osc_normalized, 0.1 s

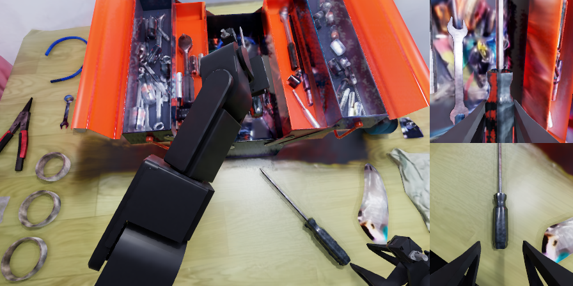R 245 -197 104, 40 32 -86, 63 -78 0, 51. L 601 7 157, 38 -42 -82, 7 -88 48, 30. Camera 289 93 556, 40 0 -92, 1 -100 0

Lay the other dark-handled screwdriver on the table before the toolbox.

[0.000, 0.000, 0.000, 0.000, 0.000, 0.000, -0.04, -0.146, 0.024, 0.010, 0.019, -0.015, -0.027, 0.59]
